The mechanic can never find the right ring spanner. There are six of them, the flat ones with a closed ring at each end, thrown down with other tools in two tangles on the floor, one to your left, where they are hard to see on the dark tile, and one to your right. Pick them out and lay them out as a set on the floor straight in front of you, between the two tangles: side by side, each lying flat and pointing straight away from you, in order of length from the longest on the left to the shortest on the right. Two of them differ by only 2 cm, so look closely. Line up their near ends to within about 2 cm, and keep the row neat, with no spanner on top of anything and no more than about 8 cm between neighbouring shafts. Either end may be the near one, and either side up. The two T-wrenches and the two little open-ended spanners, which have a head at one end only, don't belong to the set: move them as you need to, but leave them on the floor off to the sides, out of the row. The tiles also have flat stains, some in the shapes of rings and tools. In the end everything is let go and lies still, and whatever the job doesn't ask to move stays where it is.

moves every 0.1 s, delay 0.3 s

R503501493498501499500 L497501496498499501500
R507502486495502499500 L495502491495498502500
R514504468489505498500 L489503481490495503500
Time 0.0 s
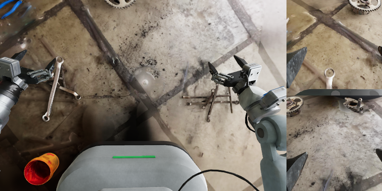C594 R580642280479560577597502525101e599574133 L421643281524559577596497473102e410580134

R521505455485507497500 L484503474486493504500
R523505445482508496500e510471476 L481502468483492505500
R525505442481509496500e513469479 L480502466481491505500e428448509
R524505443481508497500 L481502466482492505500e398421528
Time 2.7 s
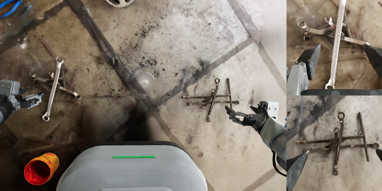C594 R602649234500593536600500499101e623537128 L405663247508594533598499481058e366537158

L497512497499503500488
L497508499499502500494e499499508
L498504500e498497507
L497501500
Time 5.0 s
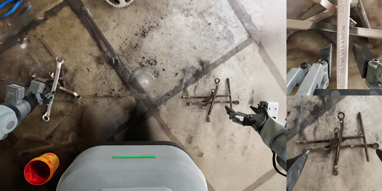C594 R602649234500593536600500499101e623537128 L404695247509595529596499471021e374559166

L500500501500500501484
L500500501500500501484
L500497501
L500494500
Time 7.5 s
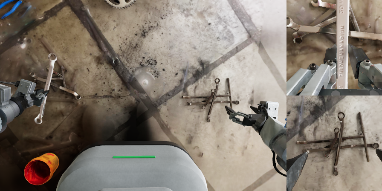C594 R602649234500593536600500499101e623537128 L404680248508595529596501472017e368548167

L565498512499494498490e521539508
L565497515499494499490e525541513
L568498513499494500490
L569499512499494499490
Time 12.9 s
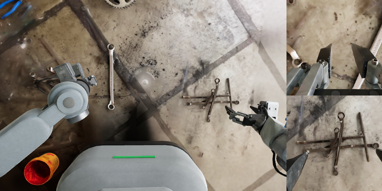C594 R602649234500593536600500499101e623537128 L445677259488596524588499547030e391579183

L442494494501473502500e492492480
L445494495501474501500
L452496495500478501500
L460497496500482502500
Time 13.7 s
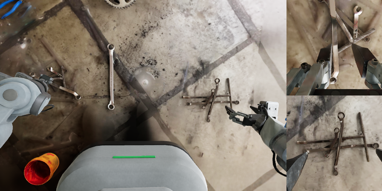C594 R602649234500593536600500499101e623537128 L407673254474596512541500591030e384573171

L498500500e497497502
L498500500
hold
hold
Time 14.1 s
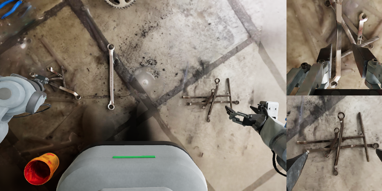C594 R602649234500593536600500499101e623537128 L406673253473596511539500592030e383572171

hold
L499508500
L499515500
L499527499
L498534499
L498529497
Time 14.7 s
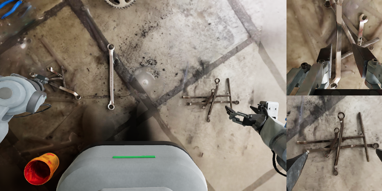C594 R602649234500593536600500499101e623537128 L406677254473596512539500592030e385573171

L498528498
L499531500
L499528498
L498521498
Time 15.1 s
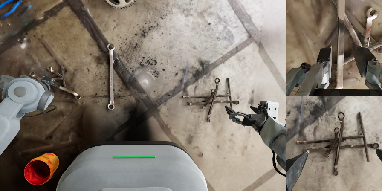C594 R602649234500593536600500499101e623537128 L405687254473596512539500592030e388577172

L498511501
L500506500
L500502500500501500470
L501501500500501500470
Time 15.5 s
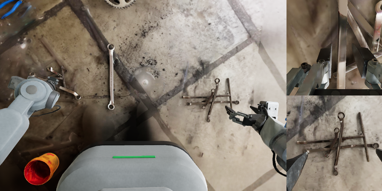C594 R602649234500593536600500499101e623537128 L405696253473596511538500592030e391580173

L501501500500501500480
L500500500500501500488
L500500500500500500488
L500500500500500500488
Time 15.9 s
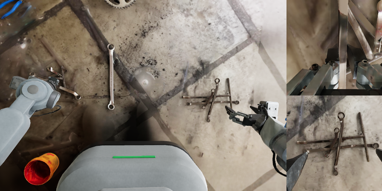C594 R602649234500593536600500499101e623537128 L405696253473596511539500592013e392580173

L500497500
L500494500
L500486500
L501479501
L501472503
L501469503
L501474503
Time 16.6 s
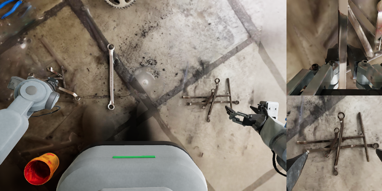C594 R602649234500593536600500499101e623537128 L405692252473596511539501592013e390578172

L502479503
L502489502
L501495502
L500498501
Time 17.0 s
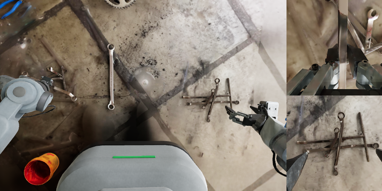C594 R602649234500593536600500499101e623537128 L405683253473596511539501592013e386575172

L500498502
L500498502
L500498502
L500498502
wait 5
L507500500500503500490
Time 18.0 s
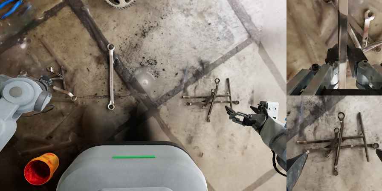C594 R602649234500593536600500499101e623537128 L405681253473596511539500592013e386575172

L515500500500506500490
L535500499500512499490
L551501499500517499490
L564501499499521499490
L567501499499523499490
L569500500500524498490
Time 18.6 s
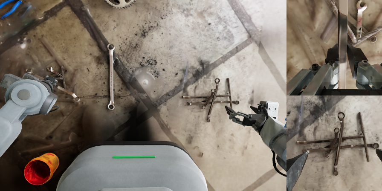C594 R602649234500593536600500499101e623537128 L416681254475595516552500585013e388577173

L568500499499523499490
L568500499499523499490
L568500500499523499490
L566501499499523499490e529518512
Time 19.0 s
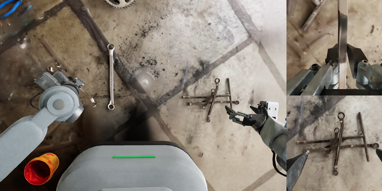C594 R602649234500593536600500499101e623537128 L442681254482596521576500564013e394582178

L566501500499523499490e532518512
L565502498499523500490
L563502499500523500490
L557509499499520500490
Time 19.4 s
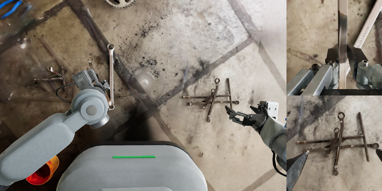C594 R602649234500593536600500499101e623537128 L469681255491596525593499536013e405589185

L550516499499518501490
L530528500500511501490
L513536499500505501490
L498534498
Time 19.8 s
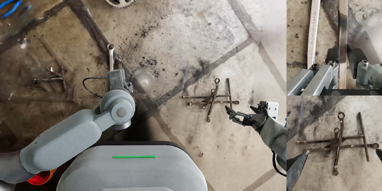C594 R602649234500593536600500499101e623537128 L492683256499597526600499508013e415593192

L499526498
L500515499
L500509498
L502504499500501500518
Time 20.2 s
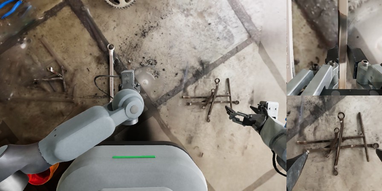C594 R602649234500593536600500499101e623537128 L495695256499597526600500504013e421594195

L502502499500501500518
L502501499500500500516
L501501498500500500505
L501502498
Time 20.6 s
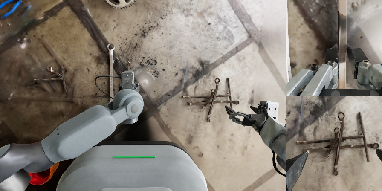C594 R602649234500593536600500499101e623537128 L495697257499597526600500504026e422595195

L500502498
L500501498
hold
hold
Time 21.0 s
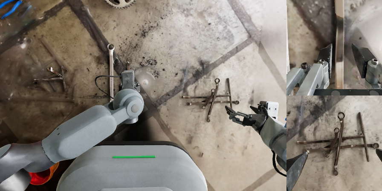C594 R602649234500593536600500499101e623537128 L495697257499597526600500504030e422595195

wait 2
L501493500
L501485500
L497468500500502499500
L492455502500504499500
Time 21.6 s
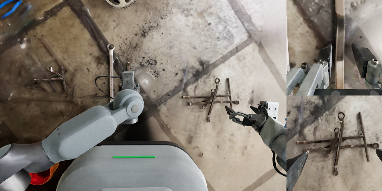C594 R602649234500593536600500499101e623537128 L495696256499597526600500504030e421594194

L474459506500513499500
L459469507500522499500
L442483509501525501500
L446489506501526500500e437447519
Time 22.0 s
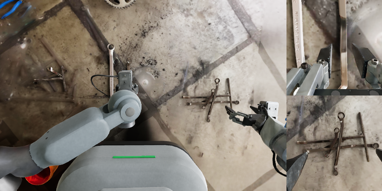C594 R602649234500593536600500499101e623537128 L492683255502597525600499494030e411589195

L444494506500527500500e443441521
L441494507501527501500
L440495506501526501500
L441496504500526501500
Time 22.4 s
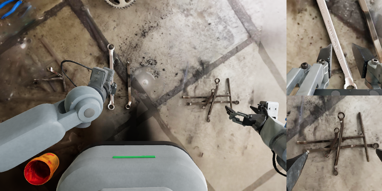C594 R602649234500593536600500499101e623537128 L469679257512597523591499458030e388572199

L439497506500526502500e475449510
L438497507500526502500e480454508
L436497507500526502500
L435497508500525502500
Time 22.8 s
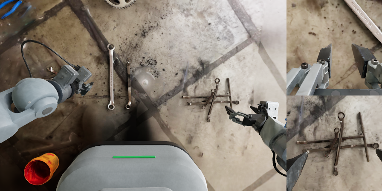C594 R602649234500593536600500499101e623537128 L447677258521596518567499426030e374551201

L438497508500523502500
L441497509500522501500
L451498507500518501500
L457499507501514502500
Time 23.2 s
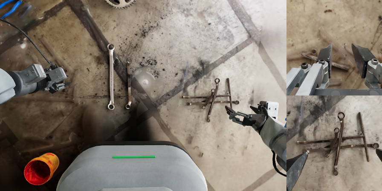C594 R602649234500593536600500499101e623537128 L422675259526596507530499405030e368538202

L472499505500509501500
L480499504500505501500
L490499503e499502496
L496499501
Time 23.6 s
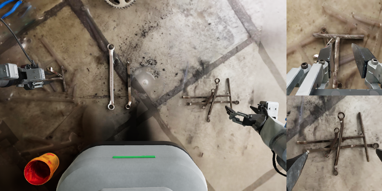C594 R602649234500593536600500499101e623537128 L409675260526597502512499401030e367535202

L498499502
L498499502
L498499502
L498499502
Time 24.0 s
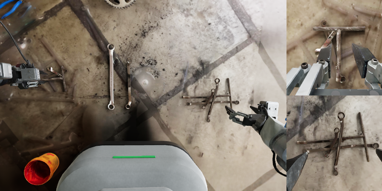C594 R602649234500593536600500499101e623537128 L407675261526597502510500400030e367535201

L498499501
hold
hold
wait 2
L500506500
